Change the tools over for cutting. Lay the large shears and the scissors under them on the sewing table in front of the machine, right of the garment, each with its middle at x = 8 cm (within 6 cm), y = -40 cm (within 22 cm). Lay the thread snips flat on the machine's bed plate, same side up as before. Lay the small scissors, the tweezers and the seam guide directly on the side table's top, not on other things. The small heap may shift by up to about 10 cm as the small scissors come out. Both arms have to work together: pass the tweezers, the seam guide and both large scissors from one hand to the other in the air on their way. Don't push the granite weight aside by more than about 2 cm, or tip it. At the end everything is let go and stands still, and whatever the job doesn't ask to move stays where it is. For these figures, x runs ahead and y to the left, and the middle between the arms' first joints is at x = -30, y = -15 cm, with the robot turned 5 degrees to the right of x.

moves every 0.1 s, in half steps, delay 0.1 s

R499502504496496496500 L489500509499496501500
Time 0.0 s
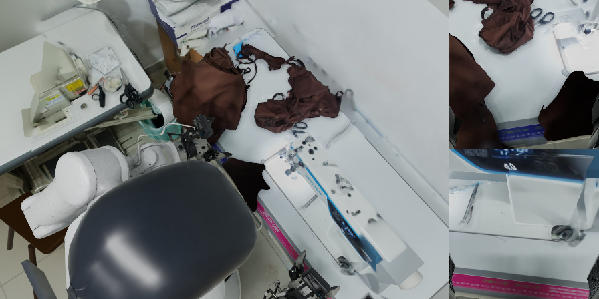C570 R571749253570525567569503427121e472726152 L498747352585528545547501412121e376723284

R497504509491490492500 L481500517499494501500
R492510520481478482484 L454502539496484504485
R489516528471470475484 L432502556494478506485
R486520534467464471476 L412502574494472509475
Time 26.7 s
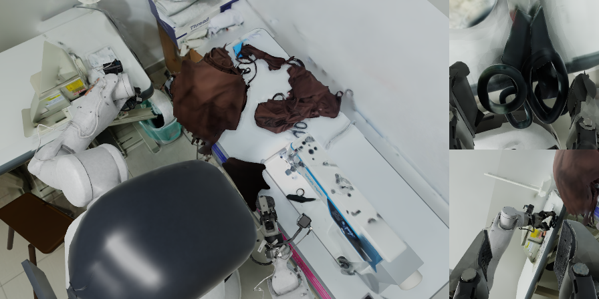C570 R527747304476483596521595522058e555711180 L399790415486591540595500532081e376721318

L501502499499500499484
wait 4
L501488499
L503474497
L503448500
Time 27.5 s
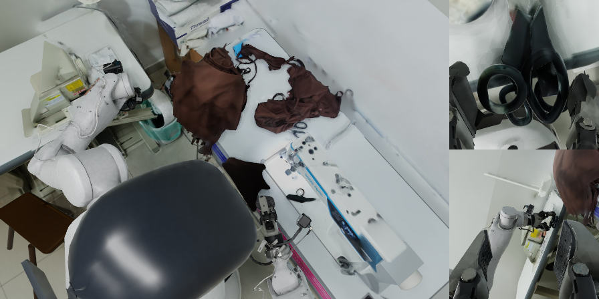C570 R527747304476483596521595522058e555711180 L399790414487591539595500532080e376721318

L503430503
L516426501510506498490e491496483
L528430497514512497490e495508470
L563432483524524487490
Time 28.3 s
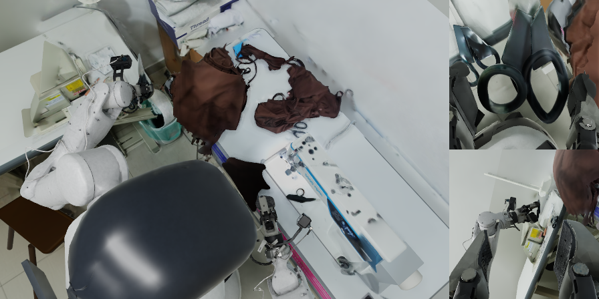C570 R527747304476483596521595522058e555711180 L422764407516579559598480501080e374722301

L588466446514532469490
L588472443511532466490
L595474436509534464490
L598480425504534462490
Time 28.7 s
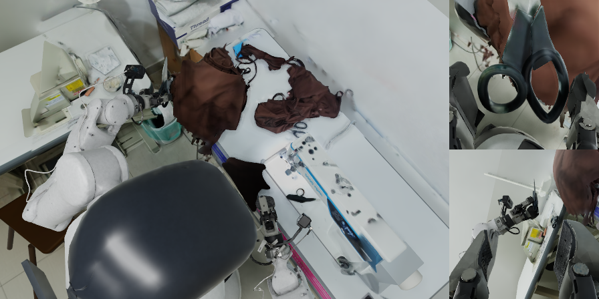C570 R527747304476483596521595522058e555711180 L442757394550564558586457472080e377724287

L603482416499536460490
L600486408495536462490
L597490402492536462490
L583494408490532468490
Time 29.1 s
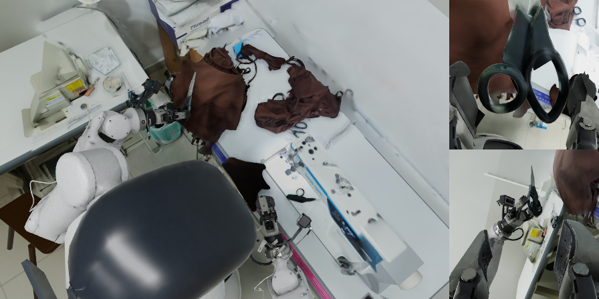C570 R527747304476483596521595522058e555711180 L461754378577548542564438454080e380725280

L573496415487528473490
L572494414485528475490
L575492408485528475490
L575494402483528475490
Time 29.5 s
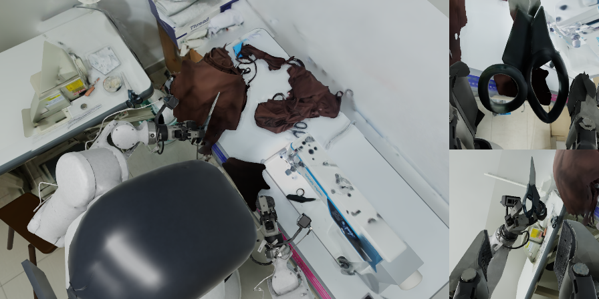C570 R527747304476483596521595522058e555711180 L478752359593532519537422449080e381726278

L576494398480530475490
L576494395478532476490
L576494393477532475490
L576494390477532475490
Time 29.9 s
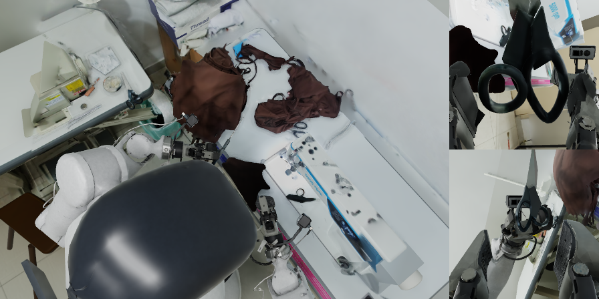C570 R527747304476483596521595522058e555711180 L493751338599515494511411456080e385729279

L576494390477532475490
L568494404480528478490
L561494417481524482490
L541496443487516488490
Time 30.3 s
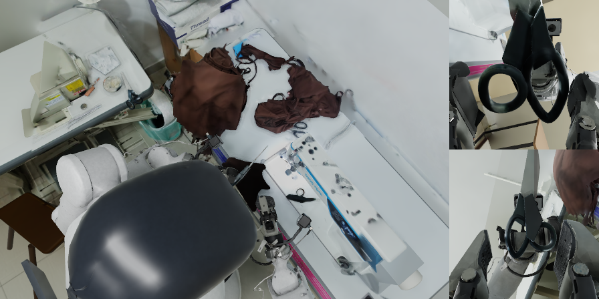C570 R527747304476483596521595522058e555711180 L509751314595494469485405473080e392734282

L526496464494510492490e514510514
L512498487499504496490e503504511
L503498497
hold
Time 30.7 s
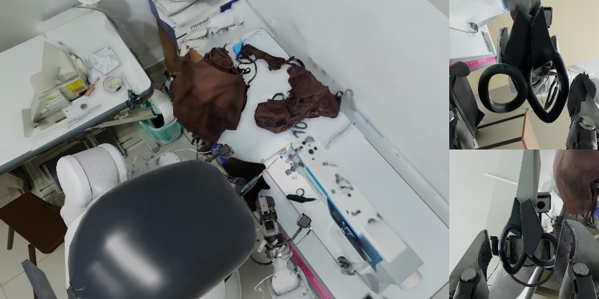C570 R527747304476483596521595522058e555711180 L514750307592488464479405479080e396736284

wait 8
R497498514
R496496530
R492488548
R491486558
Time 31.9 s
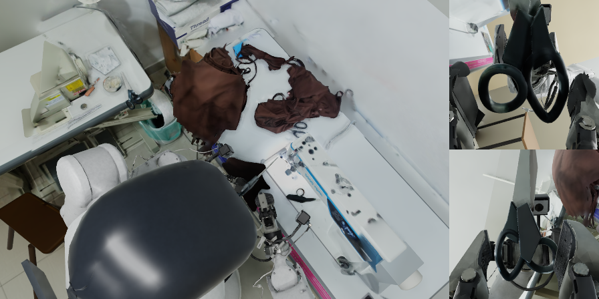C570 R527748307476484596521595522058e555712181 L514750308592487464479405478080e396736284

R490484560501500501494
R490486557501500501494e494522538
R492488543e491520527
R493494530
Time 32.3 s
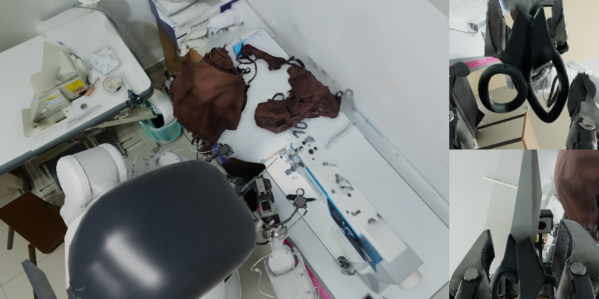C570 R525745318476484596521595522053e555715190 L514750308592487464479405478080e396736284

R497498514500500500460
R497498506500500500460
R499498501500500500461
R499500501500500500469
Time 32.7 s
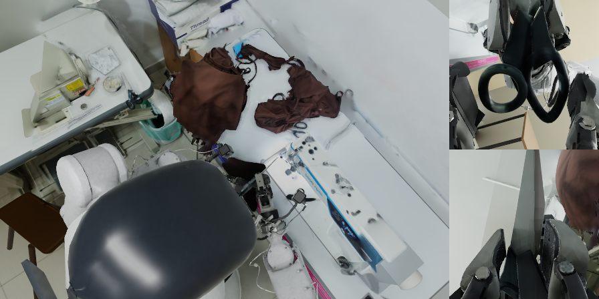C570 R524744322476483596521595522032e555717192 L513750308592487464479405478080e396736284

R499500501500500500469
R500500503500500500469
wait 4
L501498499500500500523
L501500499500500500523
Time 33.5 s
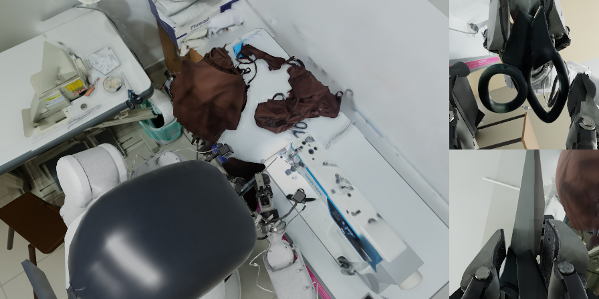C570 R524745322476483596521595522032e555717192 L513750308592487464479405478082e396736284

L500502500499500501517
L499502501
L496502501
L494502503
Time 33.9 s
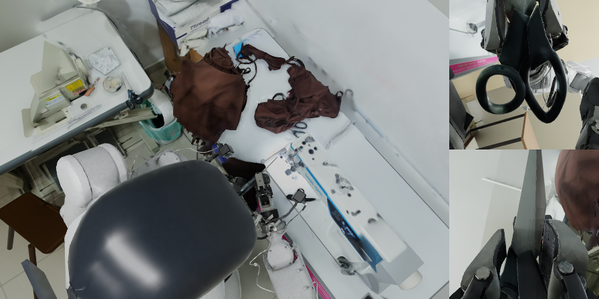C570 R524745322476484596521595522031e555717192 L514750307592487464479405478101e396736284

R510498487 L490504504
R518498476 L489504506
R533510463496496490490 L486504506
R540518453491492480490 L483504509
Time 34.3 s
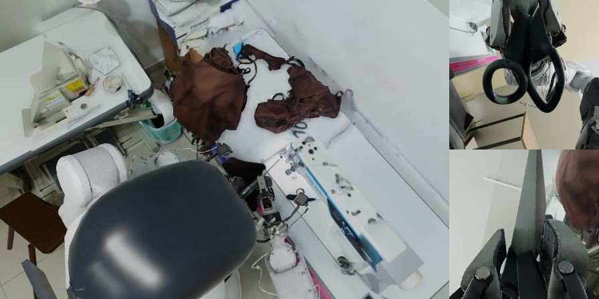C570 R526745319474484595522595522031e555715190 L512750308592487464479405479102e395736284

R543530458488486463490 L480506509
R536538465484480451490 L482506510503502500500
R538544470481478445490e512466481 L487508507504504501500
R539544468481476442490e510470484 L492510509507506501500
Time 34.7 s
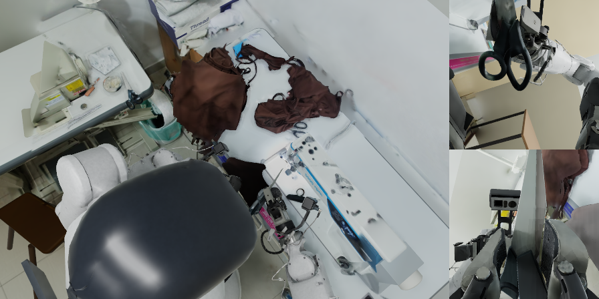C570 R532752311459503591546587517031e558708185 L509751309592488463478405478102e393735286

R540542470481476442490 L499508507507508501488
R542540471481478442490 L503510508509508503488
R540542470481476442490 L507510507510510501482
R535542467481476442490 L511512505513512501488
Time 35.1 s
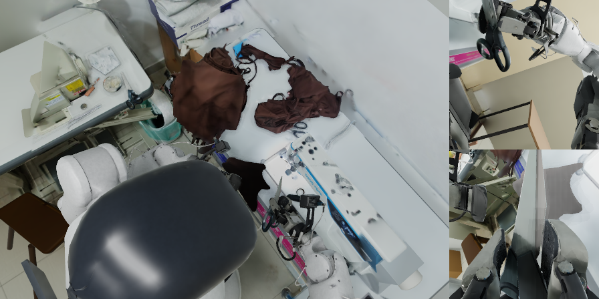C570 R538762304451536579575563518031e561701183 L509752310590491457478406474089e394736290

R535540470482476444490 L516512504514514500482
R532540470481474445490 L516512504516516501487
R531540474481478448490e504490507 L516514504514514503482
R522534477485478452490e502498507 L516512504513514501488
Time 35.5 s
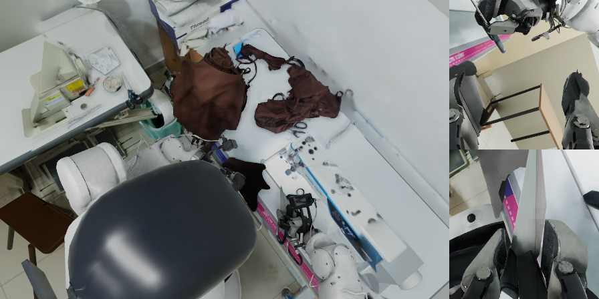C570 R546772297460567563592531526031e563696185 L511755311585496447475409467068e397738298

R518534481488480461490 L514512503513514501485
R517536483488484466490 L513510504511512503491
R514552486491488472490 L510508504510508501489e506498539
R507566487493490479490 L509508503507508501493e502496538
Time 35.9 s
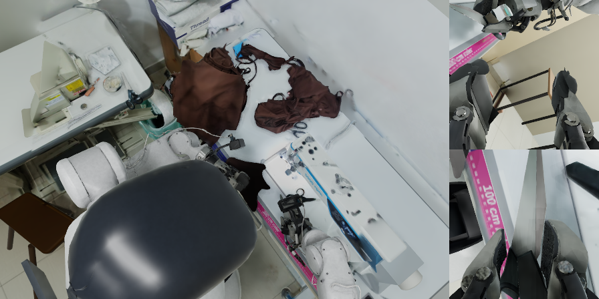C570 R550781293474582551593506537031e564695187 L514757311580502439473412462051e401740305

R500558492494496492490 L504508501506506503494
R497540497 L504502501504504501500
R500526500 L503504500503504500495
R500524497 L503504503
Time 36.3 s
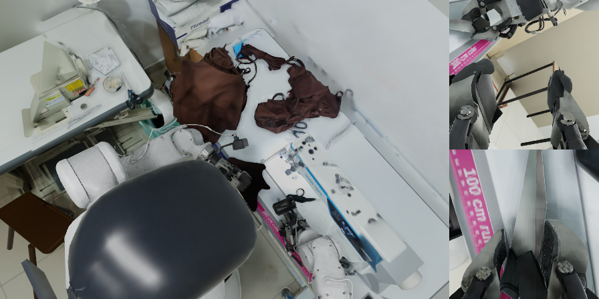C570 R551790292478585548592501540031e563698190 L515758311577504437472413459044e402739309

R500514497 Le496496516
R499506499 Le495496514
hold
Re496510496
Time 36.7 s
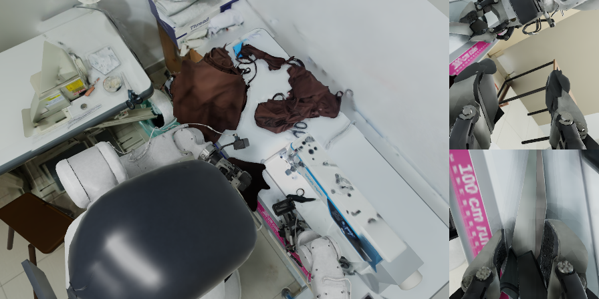C570 R551792291478585548592501540031e563699191 L515758311576505436471413459041e402739312

Re497510494
hold
R503500497
hold
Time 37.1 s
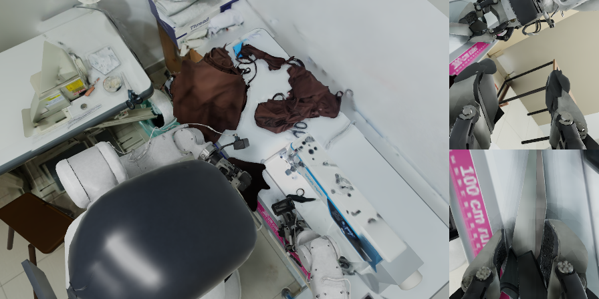C570 R550792291478585548592501540031e563700191 L515758311576505436471413459041e402739312

hold
hold
hold
hold
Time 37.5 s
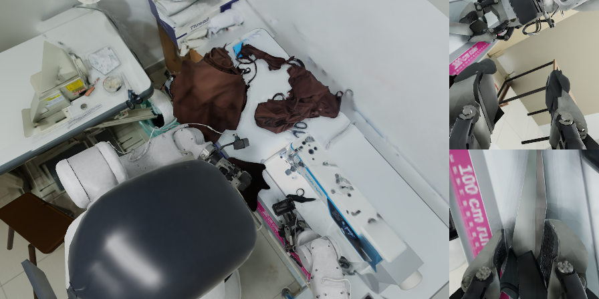C570 R551792291478585548592501540031e563700190 L515758312577505436471413459041e402739312

R500500500500500500526
R500500500500500500526
R501500499500500500521
R500500497500500500505
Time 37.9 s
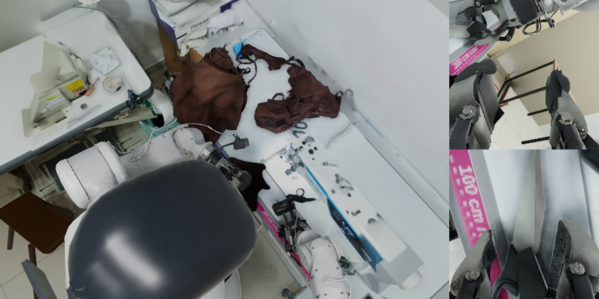C570 R551792291478585548592501540051e563700190 L515758312577505436471413459041e402739312

R500484500
R500470500
R507448501
R508436500503504497500
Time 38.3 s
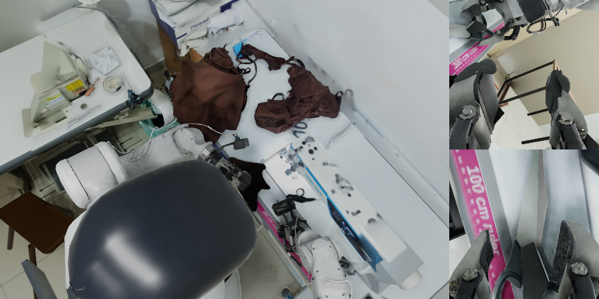C570 R550789291477585548592502540055e563699188 L515758312577505436471413459041e402739312

R525450485507520493500
R538470470510532490500
R551492447512546487500
R557502438517558486500e463510412
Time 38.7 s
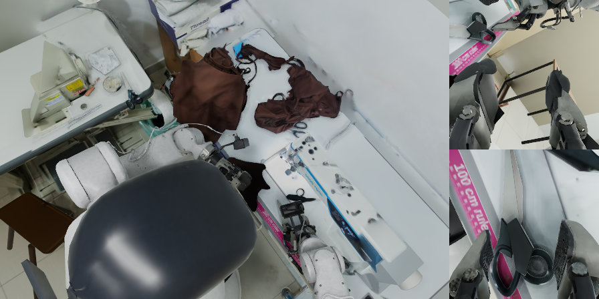C570 R558780287493583555597494522055e561695178 L515758312577505436471413459041e402739312

R558510428515560487500e459514419
R555510428515560487500
R557508430517560486506
R555508431517560486506
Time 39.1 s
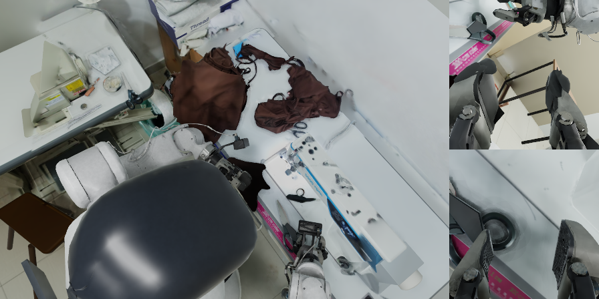C570 R573780273530574561595482475056e554697164 L515758312577505436471413459041e402739312

R557510430517560486505
R555512431517558486500
R553512434512556487500
R550512440512552487500
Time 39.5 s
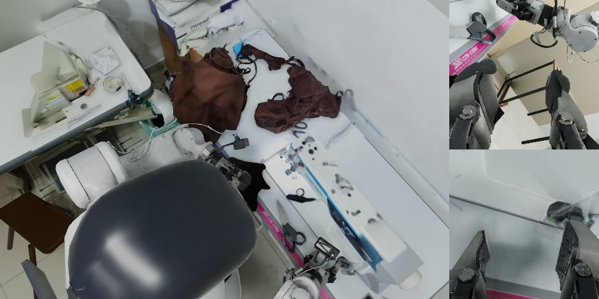C570 R585780260560562550575478438062e551700160 L515758312577505436471413459041e402739312

R533508463511536491500e426588473
R519516466506528497500e419584475
R505516474503516500500
R497512486500506503500
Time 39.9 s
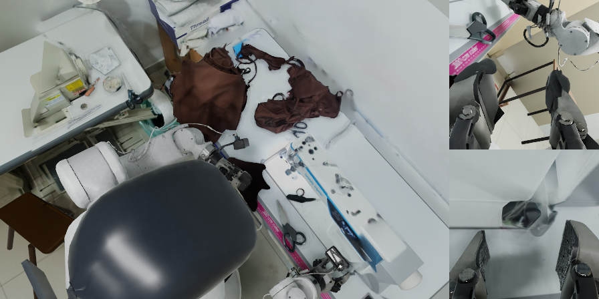C570 R594781251577553535553478418062e540714157 L515758312577505436471413459041e402739312

hold
hold
R503498503
R503498503
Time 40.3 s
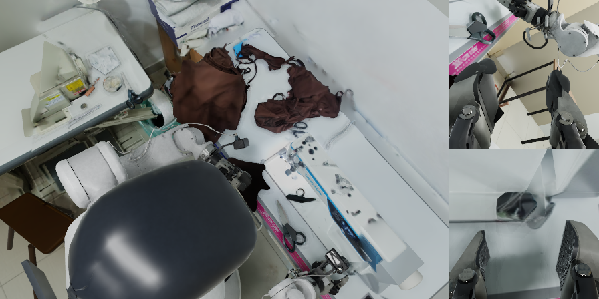C570 R593782249577554534552478417062e538716156 L515758312577505436471413459041e402739312

hold
hold
hold
R507506507
R514514511
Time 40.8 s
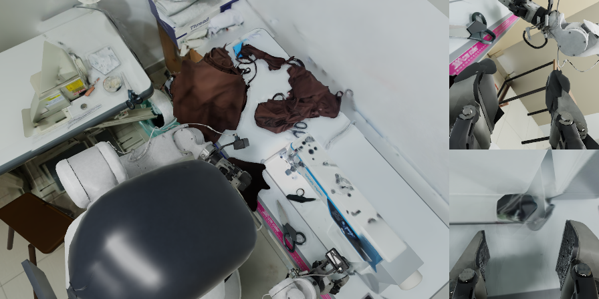C570 R594782250577554534552478417062e538716157 L515758312577505436471413459041e402739312

R523522514
R529526516
R529524516e483534520
R524524515e479536519
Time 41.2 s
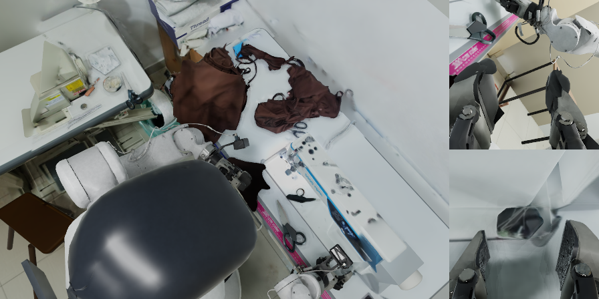C570 R599786253577554534552478418062e538720160 L515758312577505436471413459041e402739312

R513524504
R507518501
R504512501
R503508503
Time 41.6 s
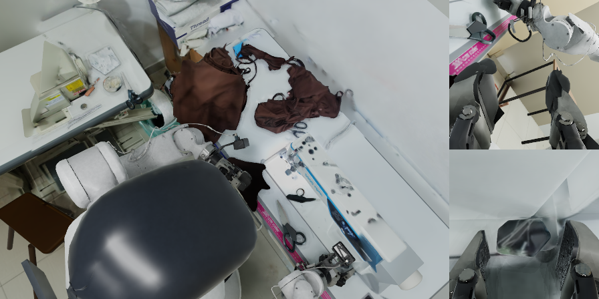C570 R602789255577554534552478417062e535724163 L515758312577505436471413459041e402739312

R500506500500500500463e486512500
R499506499500500500463e486510500
R496506496501502501476
R497506494499502501480
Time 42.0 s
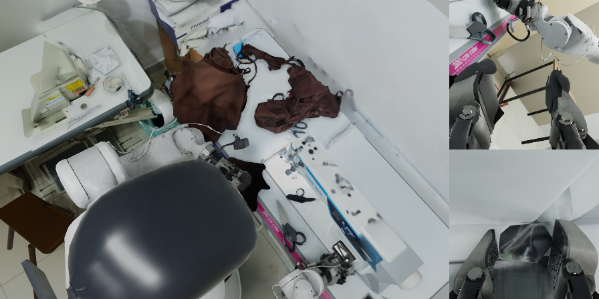C570 R602789256577553535552478417046e534726163 L515758312577505436471413459041e402739312

R497506494499500501480
R497506494499500501480
R499506496
R499506496
R499506496
R499506496
R499506496
R499506496
R499506496
R499506496
R500500497
R503496500
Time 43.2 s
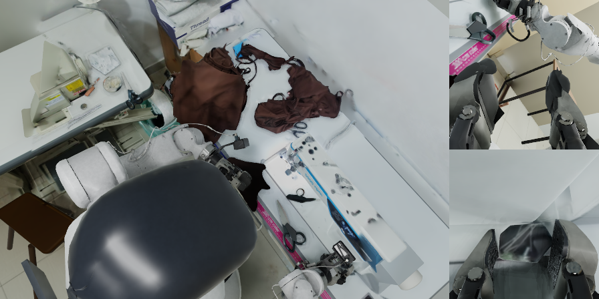C570 R602789256577553535552479417046e534726163 L515758312577505436471413459041e402739312

R503492503
R504486504
R503480503e489506497
R503474503e483508495
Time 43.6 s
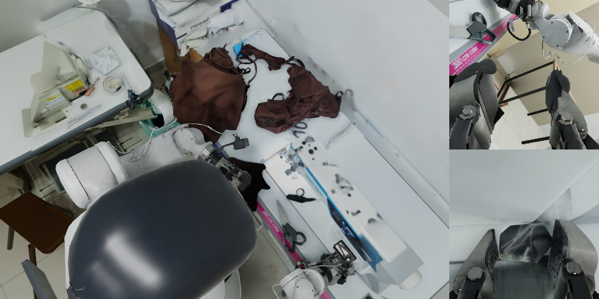C570 R602789256576555534552478417046e534725164 L515758312577505436471413459041e402739312

R504474501
R503480503
R501486501
R504490501
